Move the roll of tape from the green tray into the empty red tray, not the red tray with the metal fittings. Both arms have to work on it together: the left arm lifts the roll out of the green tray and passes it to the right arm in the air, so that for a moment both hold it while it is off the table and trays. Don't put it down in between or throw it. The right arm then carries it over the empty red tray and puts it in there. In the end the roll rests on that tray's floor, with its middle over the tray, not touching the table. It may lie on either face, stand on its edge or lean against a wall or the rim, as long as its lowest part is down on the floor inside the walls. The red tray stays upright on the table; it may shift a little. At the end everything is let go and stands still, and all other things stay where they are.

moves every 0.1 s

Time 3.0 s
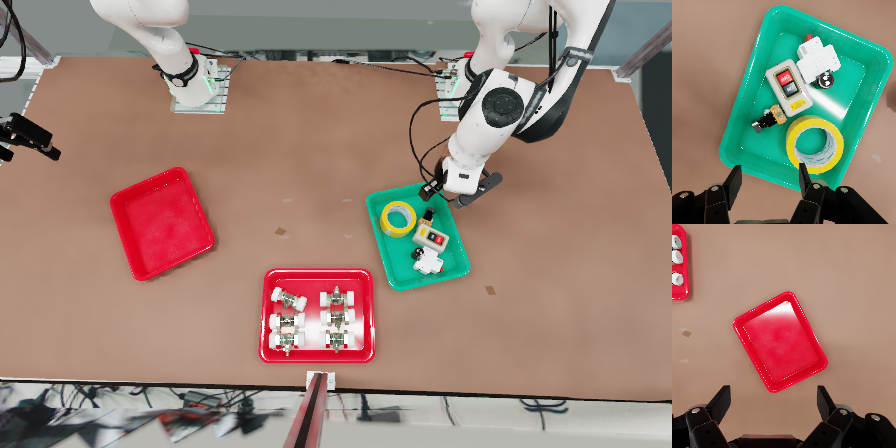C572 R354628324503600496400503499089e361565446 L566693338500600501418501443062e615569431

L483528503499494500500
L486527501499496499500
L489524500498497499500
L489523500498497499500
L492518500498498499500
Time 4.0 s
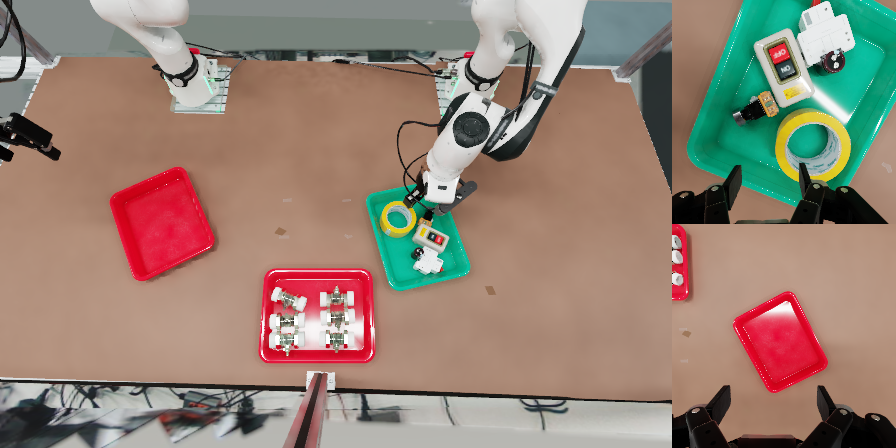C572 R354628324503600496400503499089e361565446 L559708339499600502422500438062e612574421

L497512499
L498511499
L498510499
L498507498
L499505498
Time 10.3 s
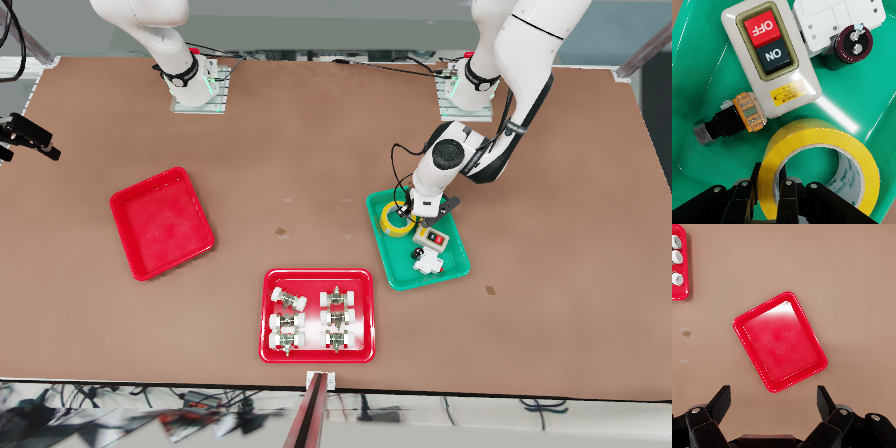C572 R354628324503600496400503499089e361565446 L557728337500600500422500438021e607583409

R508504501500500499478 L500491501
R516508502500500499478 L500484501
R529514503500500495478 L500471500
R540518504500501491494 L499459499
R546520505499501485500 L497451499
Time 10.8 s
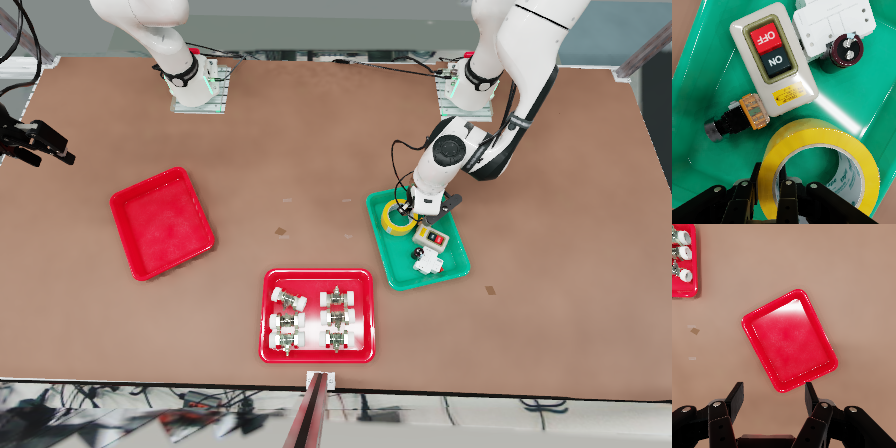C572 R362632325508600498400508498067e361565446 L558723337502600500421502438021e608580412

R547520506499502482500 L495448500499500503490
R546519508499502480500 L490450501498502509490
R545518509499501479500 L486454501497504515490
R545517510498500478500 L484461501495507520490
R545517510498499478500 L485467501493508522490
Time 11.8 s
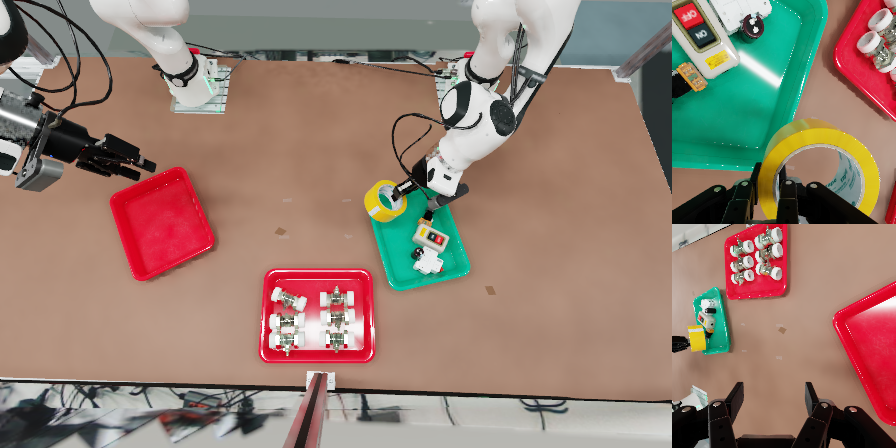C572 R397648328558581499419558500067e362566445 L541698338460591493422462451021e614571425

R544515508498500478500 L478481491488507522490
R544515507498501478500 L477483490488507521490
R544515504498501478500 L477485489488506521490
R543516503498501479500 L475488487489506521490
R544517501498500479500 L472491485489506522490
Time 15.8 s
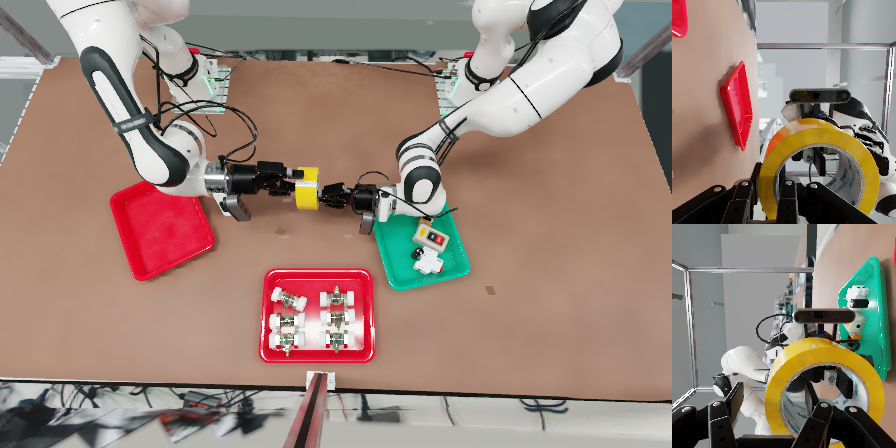C572 R482665333600499497501600501067e376582412 L479688333400501503499400500021e616609385

R502500498 L500498498
L501498499
L502498500
L503498500
L503499501
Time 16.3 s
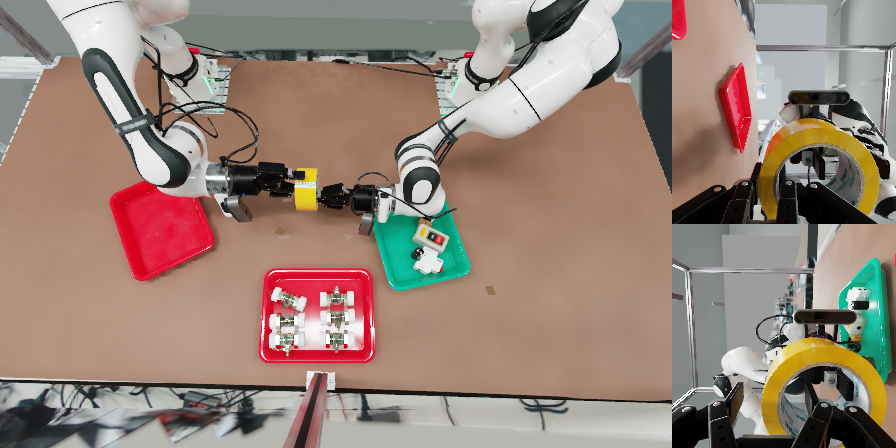C572 R482665333600499497501600500067e377582412 L479687332400500502500400499021e616610385

L502499501
L501500503
L501500503
L501501503
R499500500500500501460 L501501503
R499500501500500501460 L501501503
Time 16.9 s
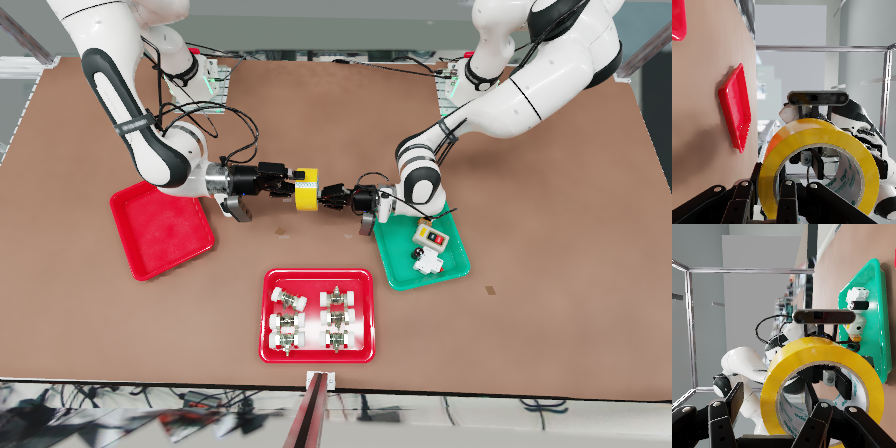C572 R482665332600499497501600500059e377582412 L479687332400500502500400499021e616610385

R499500501500500500460 L501500502
R500499501500499500460
R500499501500499500464
R500499501500499500473
R500499501500499500477
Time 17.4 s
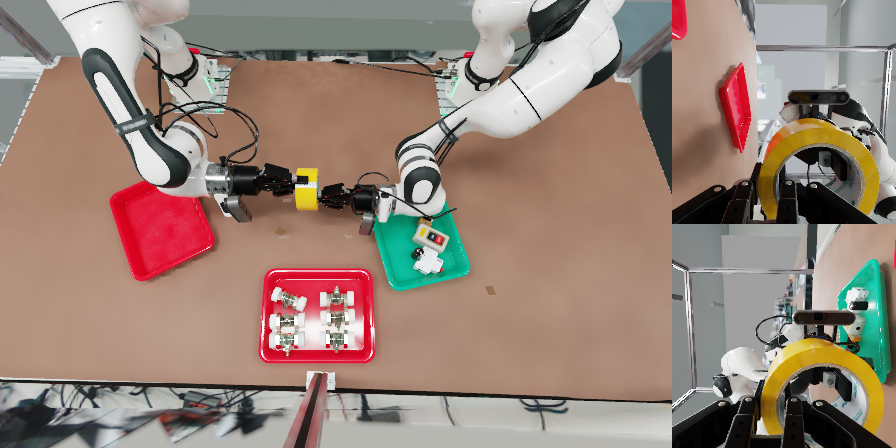C572 R482665332600500497500600500023e377582412 L479687333400500502500400499021e616610385

R500499501500499500477
R500499501500499500477
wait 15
L501501500500500500540
L501501500500500500540
L503501500500500500540
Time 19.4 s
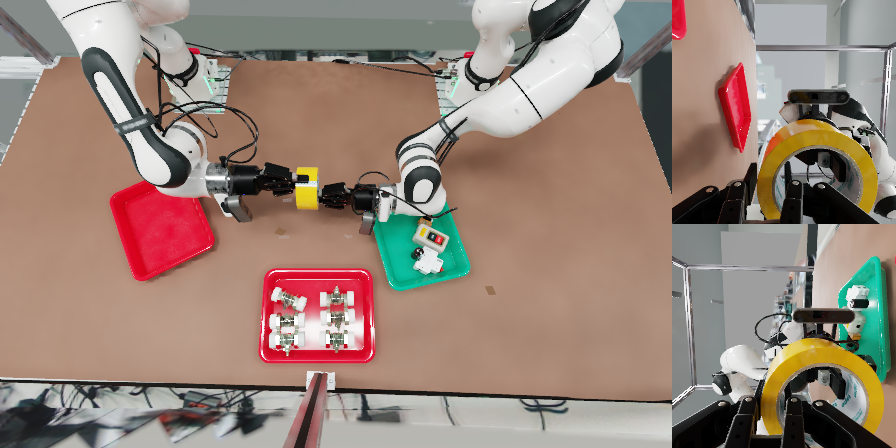C572 R482665333600500498500600500023e377582412 L479687333400500502500400500038e617609385

L505501500500500500530
R491499498 L512501500500500500518
R483499499 L519502500500500500505
R470499500 L527501500
R459498501 L533501501
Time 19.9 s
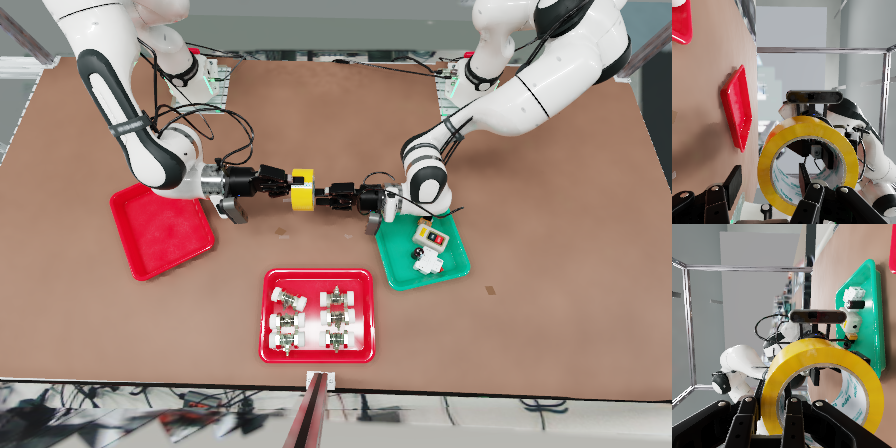C572 R479666332600500499500600500023e376582411 L483687332400501501499400499062e619608385

R452498503500501501490 L535501502
R449496504500502503490 L534502503
R450495506500502508490 L530502505
R452493509500501513490 L527502505
R453493510499501517490 L521502506498502500500
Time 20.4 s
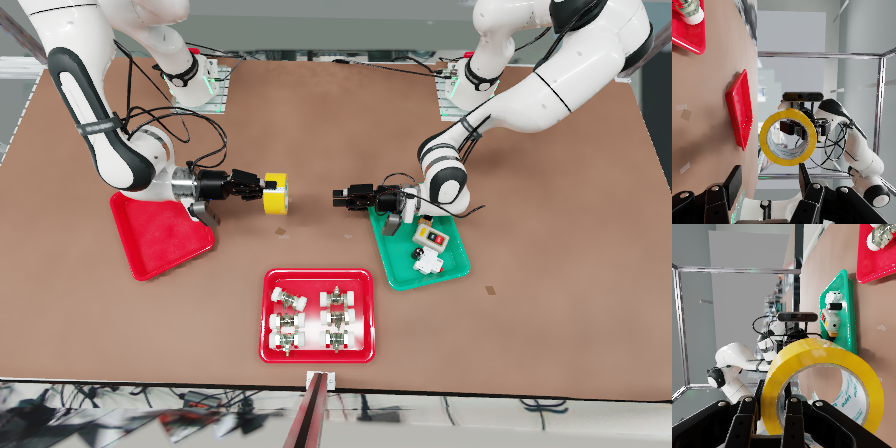C572 R460669331600508499492600501023e370579414 L496687331400500500500400498062e625604387

R453495508499502521490 L518502505498503500500
R453498507499502523490 L511502505498503500500
R453501507499503523490 L506502505498503500500
R454503506499503522490 L502502504
R454506505499503522490 L501501504
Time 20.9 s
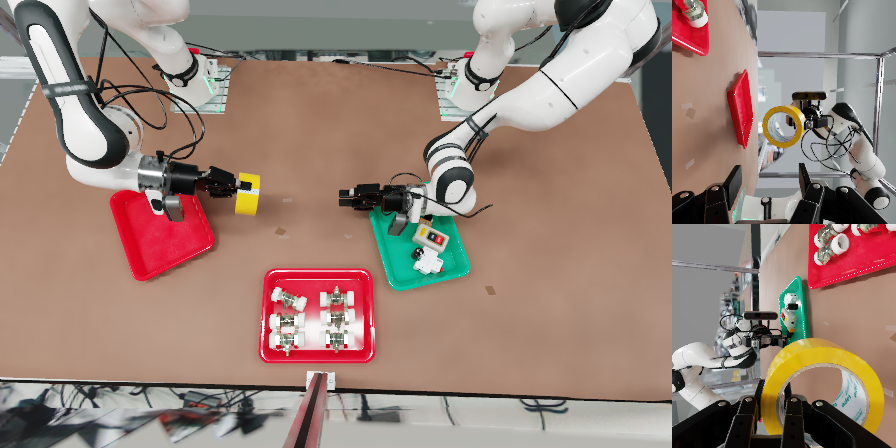C572 R443672331593537500463593501023e367573423 L499687331400500500500400498062e627603388

R454507505499502522490 L501501504
R454508504499502522490 L501501504
R454507503498502522490 L501501503
R455507503498503522490 L500501501
R455507503498503521490
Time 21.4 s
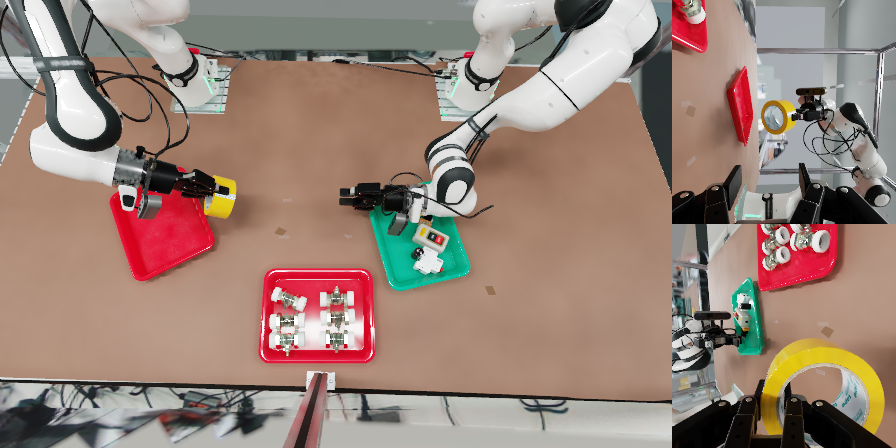C572 R425679331578562501438578502023e366571429 L500687332400500502500400499062e627603388

R455507503498502521490
R455508503498502521490
R456508503498502521490
R457509503497502521490
R458510503497501521490
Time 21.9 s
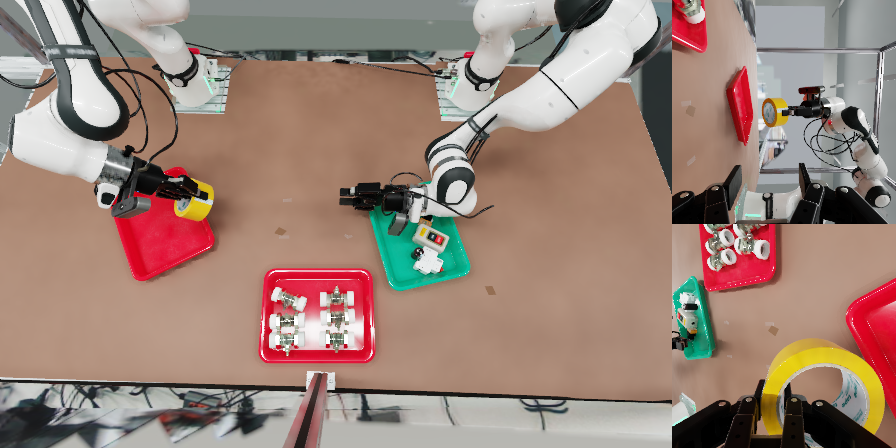C572 R408685330557582501418557502023e365569432 L500687332400500502500400500062e627603388

R458511503497501521490
R459511503497501521490
R460512503497501521490
R461513502497501521490
R463515502497501521490
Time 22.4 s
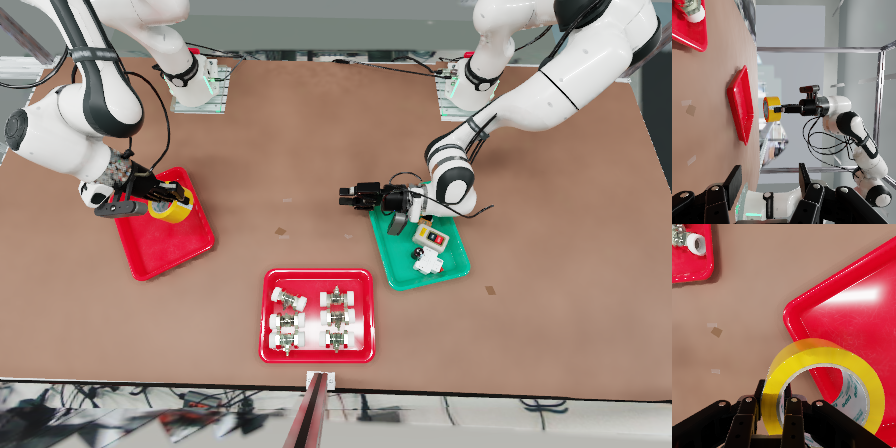C572 R391692330530595502405530503023e365569432 L499687333400500502500400500062e627603388

R464518501497500521490
R467521500497500520490
R469525499498500519490
R472530497498500515490
R474534496498499511490
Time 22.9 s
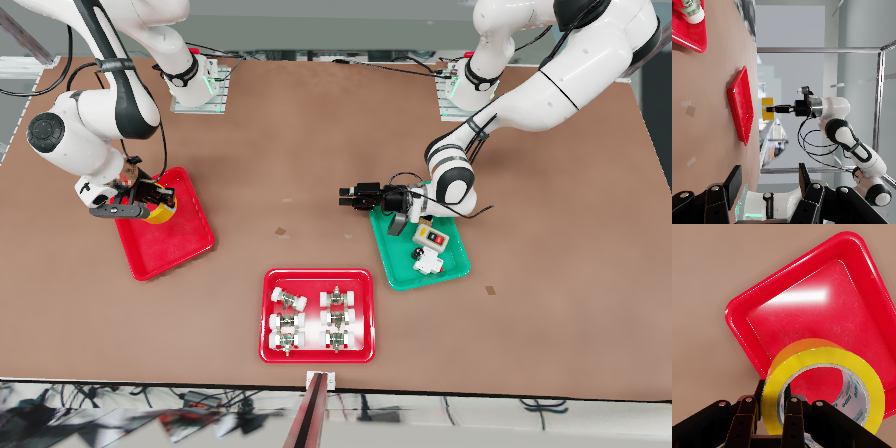C572 R377700331506600502400506503023e365570430 L499687332400500502500400500062e627603388

R484525496498499506490
R488525496498499503490
R491523496497499501490
R492522496497499501490
R495516498498498500490
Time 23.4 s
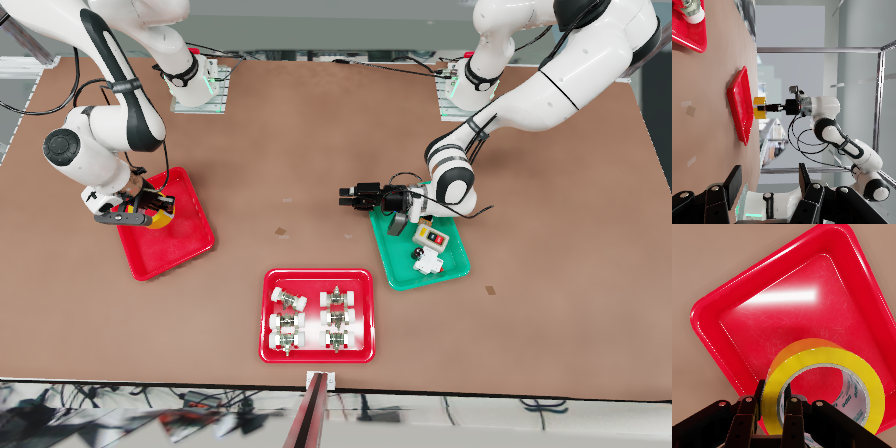C572 R371711330500600502400500504023e366573424 L499687332400500502500400500062e627603388

R497515498498498500490
R498513498498497500490
R499512497497497500490
R499511498497497500490
R498510498497497499490
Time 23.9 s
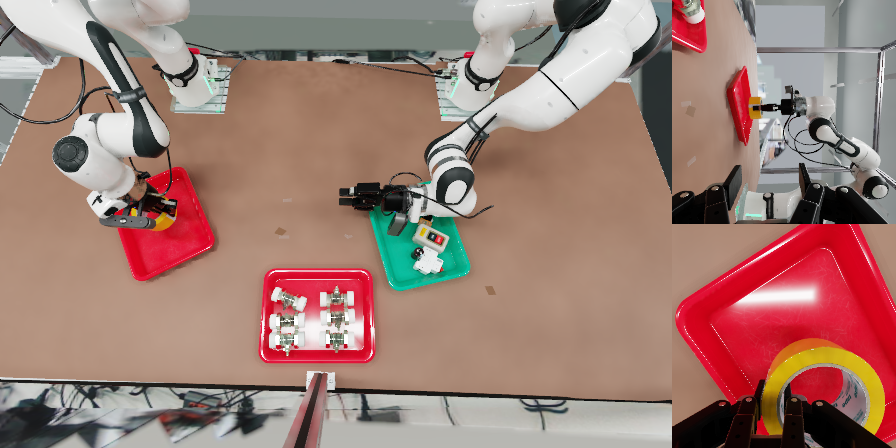C572 R370716330500600502400500505023e366575420 L499687332400500502500400500062e627603388

R498510499498497499490
R498510499498497499490
R498509499498497499490
R499506498497497499490
R500503498497497499490
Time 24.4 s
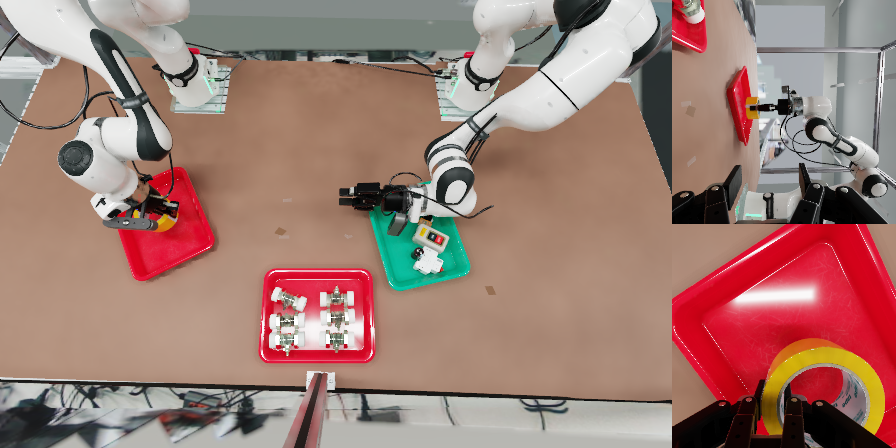C572 R369719330500600502400499505023e366576418 L499687332400500502500400500062e627603388

R500501498497497499490
R500500499498497499490
R500499499498497499490
R500502499498497499490
R500505499498497499490
R500508501
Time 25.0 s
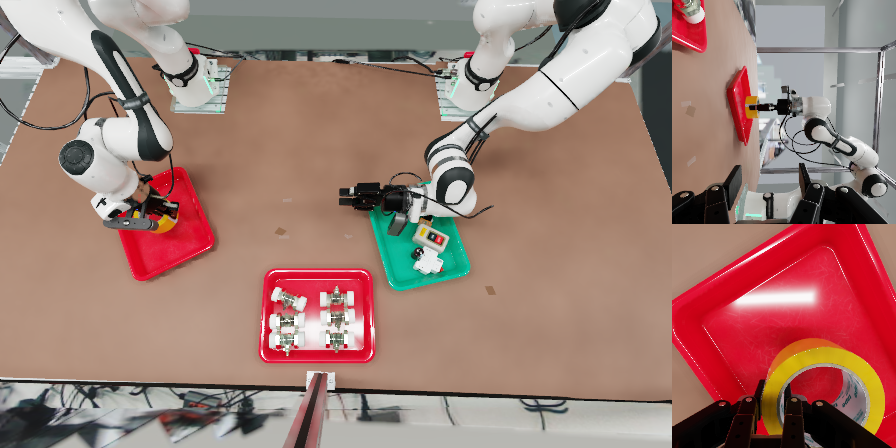C572 R369719329500600501400500504023e366576418 L499687332400500502500400500062e627603388

R501510501
R501511500
R502509499
R502509499
R502509499
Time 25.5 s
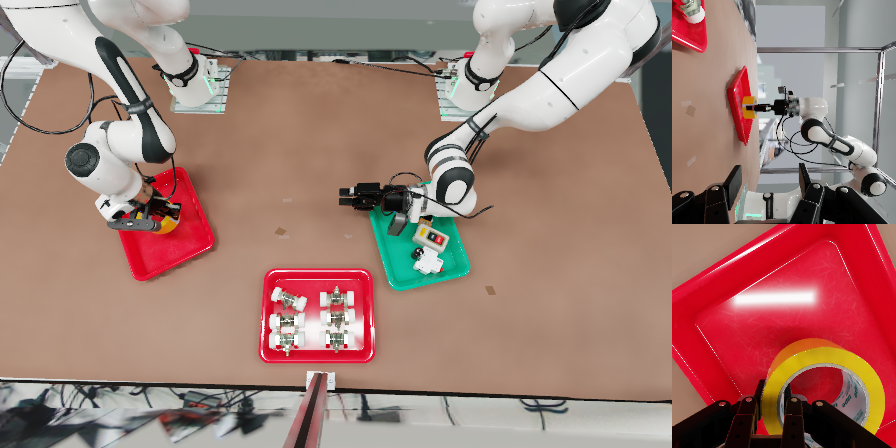C572 R369723330499600501400499503023e366577416 L499687332400500502500400500062e627603388

R502509499
R502510499
R503510498
R503508498
R503508498
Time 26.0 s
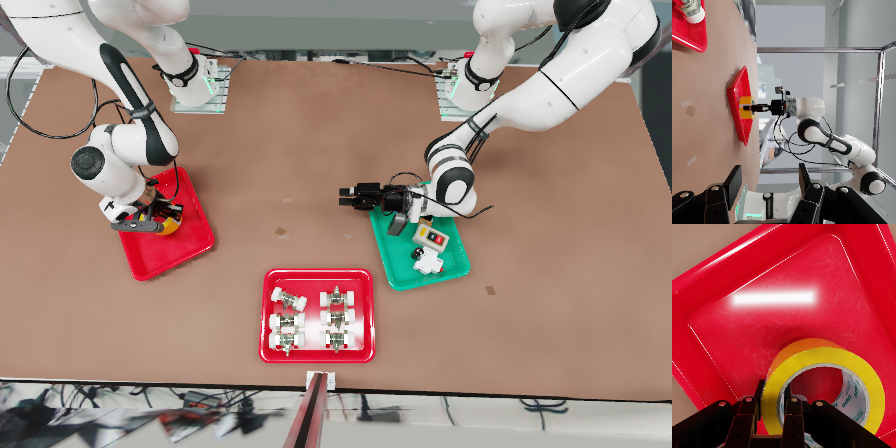C572 R368726330499600501400499503023e367579414 L499687332400500502500400500062e627603388

R503508498
R503509498
R504510497
R504511497
R504508497
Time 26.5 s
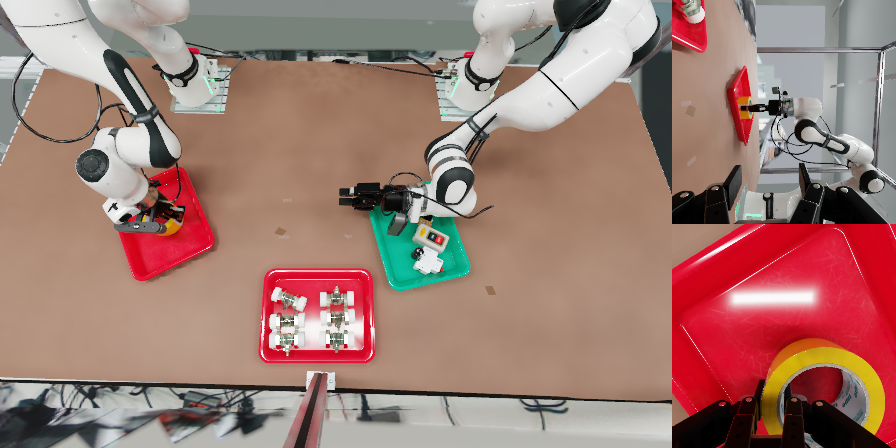C572 R368729330499600500400499503023e367580412 L499687332400500502500400500062e627603388

R504508497
R504510497
R504513497
R500500500500500500490
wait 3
R500500500500500500537
R500499500500500500537
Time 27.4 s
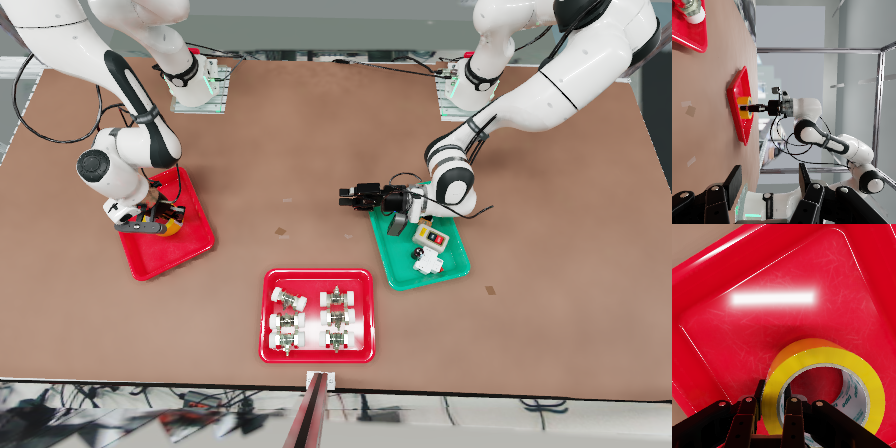C572 R368730330499600500400499503027e367580412 L499687332400500502500400500062e627603388

R500498500500500500537
R500496500500500500529
R501486500500500500516
R501475500
R502458501
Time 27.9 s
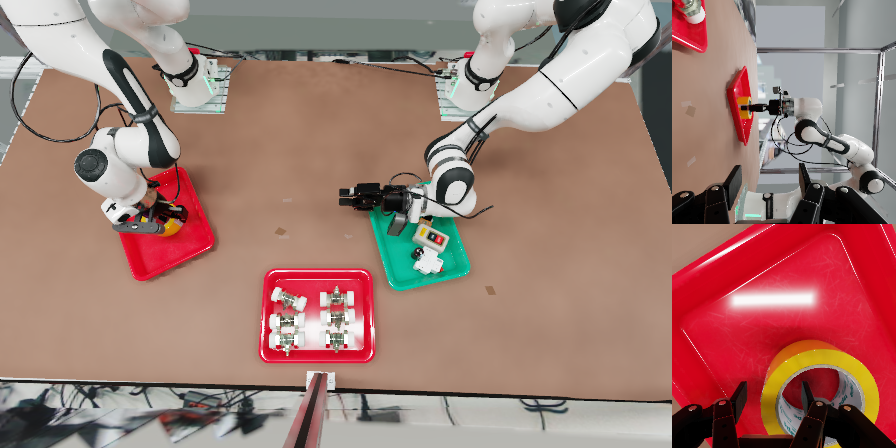C572 R368728329499600499400499503060e367579414 L499687332400500502500400500062e627603388

R502444503
R502437505
R501436506
R501449507
R501463507
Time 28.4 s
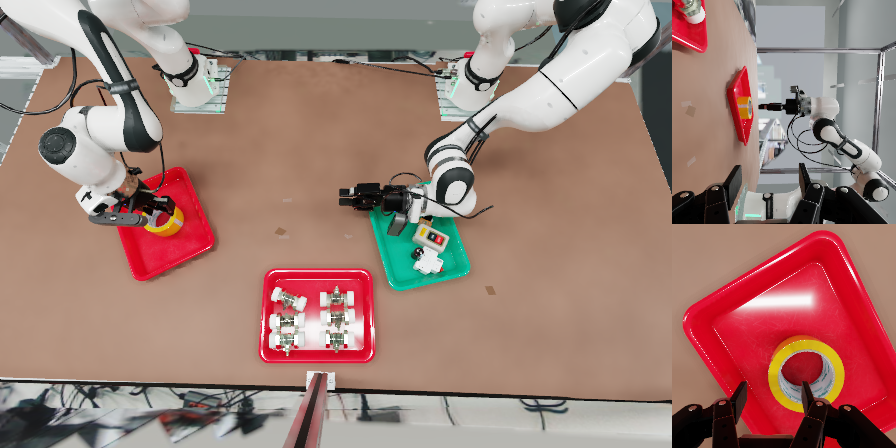C572 R368708328499600499400500503060e365573424 L499687332400500502500400500062e627603388

R502479507
R502490507
R502496506
R502497506
R502497506
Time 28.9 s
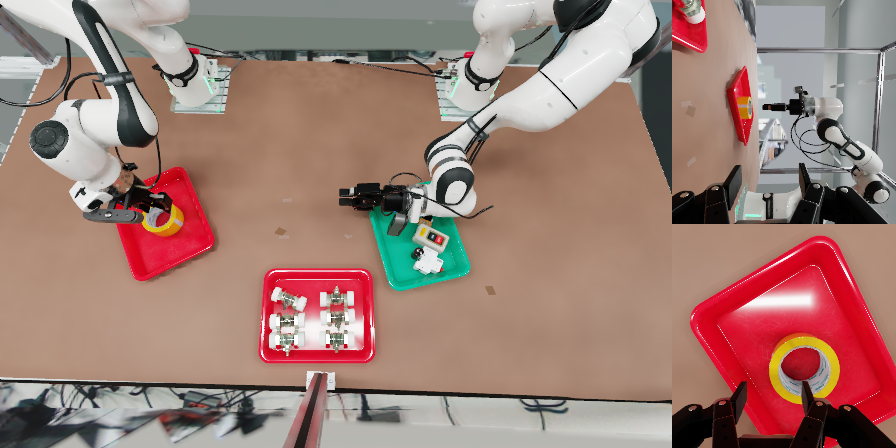C572 R368706329499600499400499502060e365571427 L499687332400500502500400500062e627603388

R502497505
R501496503
R500496502
R500497501
R499498501
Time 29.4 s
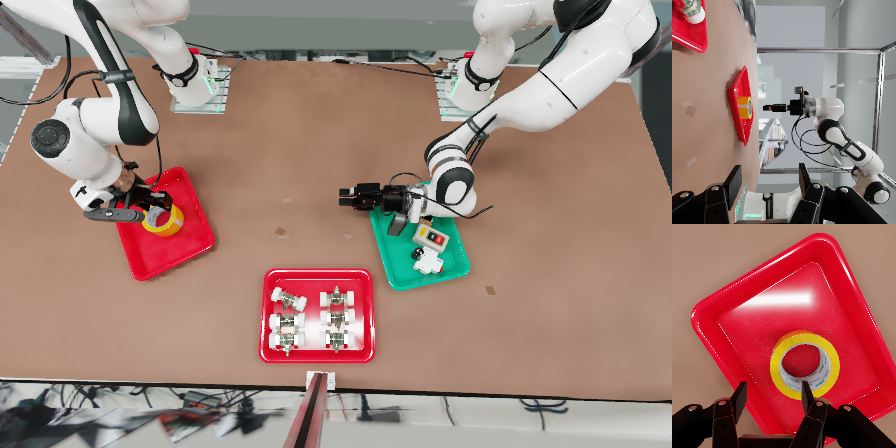C572 R368705330499600500400499503060e365571428 L499687332400500502500400500062e627603388

hold
hold
hold
hold
hold
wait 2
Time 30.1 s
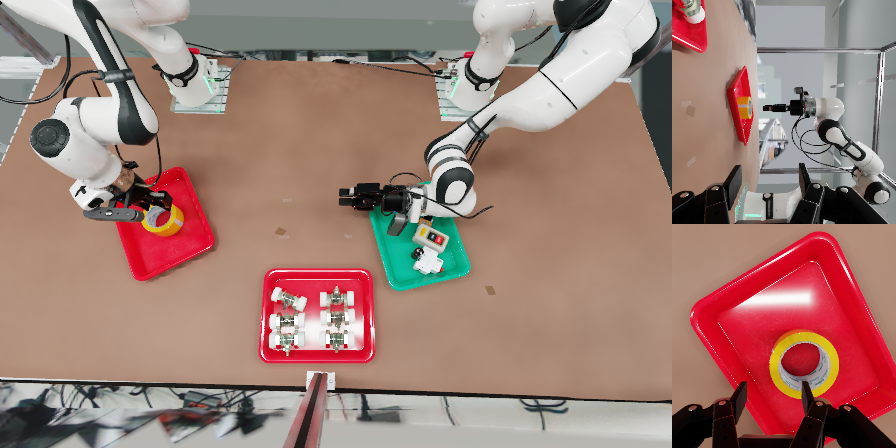C572 R368705330499600500400499503060e365571428 L499687332400500502500400500062e627603388

hold
hold
hold
hold
hold
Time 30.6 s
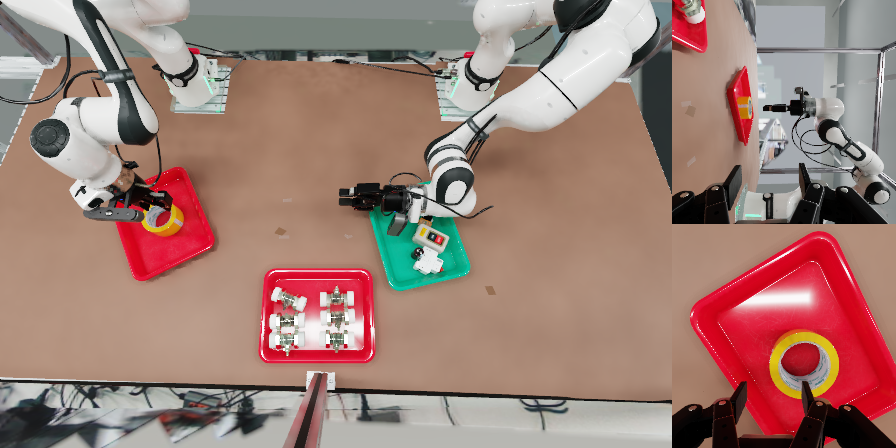C572 R368705330499600500400499503060e365571428 L499687332400500502500400500062e627603388

hold
hold
hold
hold
hold
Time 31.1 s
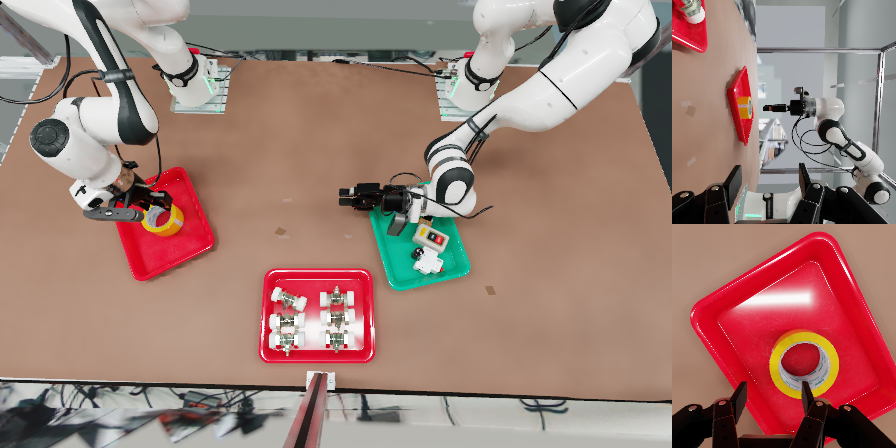C572 R368705330499600500400499503060e365571428 L499687332400500502500400500062e627603388

done
